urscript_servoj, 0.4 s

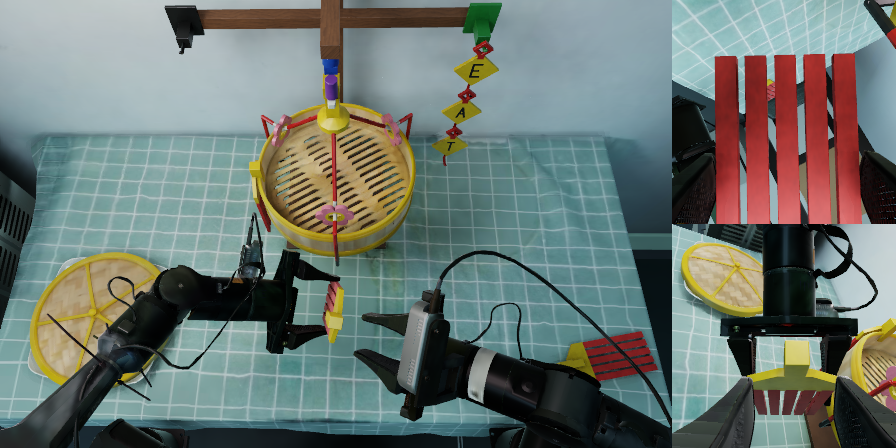R joints 61 47 -51 1 33 -33, 125 -43 346, 40 81 -43, 87 -19 46, 39. L joints -26 73 -46 -69 50 -52, 198 16 233, 9 -84 -54, 87 -19 45, 70. Camera 0 -10 949, 41 1 -91, 0 -100 -1
servoj([1.0593, 0.8211, -0.8939, 0.0154, 0.5745, -0.5725]) # right
rq_move(155) # right
servoj([-0.4583, 1.2684, -0.8087, -1.2069, 0.8700, -0.9063]) # left
rq_move(75) # left

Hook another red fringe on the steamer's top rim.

servoj([1.0256, 0.8439, -0.8725, 0.1038, 0.5158, -0.6582]) # right
rq_move(158) # right
servoj([-0.4583, 1.2695, -0.8097, -1.2074, 0.8713, -0.9057]) # left
rq_move(103) # left
